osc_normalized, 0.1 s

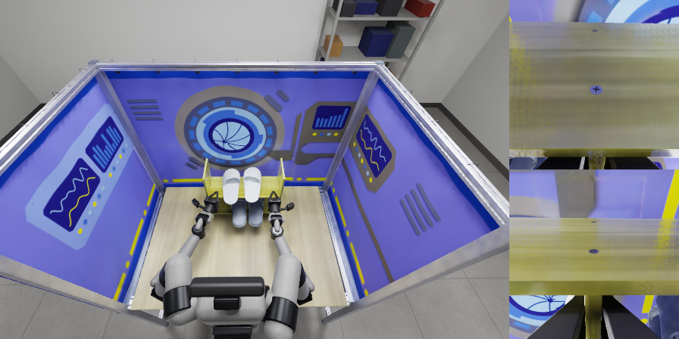R 581 -195 258, 100 -2 0, 0 0 -100, 9. L 586 133 259, 96 -27 -1, 1 -1 100, 9. Camera -128 -58 1310, 65 -2 -76, -3 -100 1

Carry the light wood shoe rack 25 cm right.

[0.000, -0.037, 0.004, 0.001, -0.005, -0.002, 1.00, -0.001, -0.034, 0.001, 0.000, 0.000, 0.000, 1.00]
